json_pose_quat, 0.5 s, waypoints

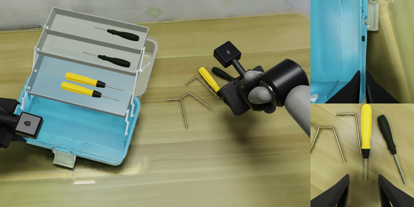R 534 -181 69, 30 18 -94, 53 -85 1, 39. L 451 291 71, -11 -32 -94, -96 29 1, 7. Camera 183 11 879, 38 -2 -92, -4 -100 0
{"right": {"position": [0.534, -0.181, 0.069], "rotation": [0.044, -0.946, -0.272, -0.173], "gripper": 0.039}, "left": {"position": [0.451, 0.291, 0.071], "rotation": [0.138, 0.588, -0.791, 0.097], "gripper": 0.007}}

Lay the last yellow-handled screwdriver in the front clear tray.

{"right": {"position": [0.535, -0.185, 0.054], "rotation": [0.041, -0.949, -0.264, -0.168], "gripper": 0.040}, "left": {"rotation": [0.139, 0.588, -0.791, 0.096], "gripper": 0.000}}
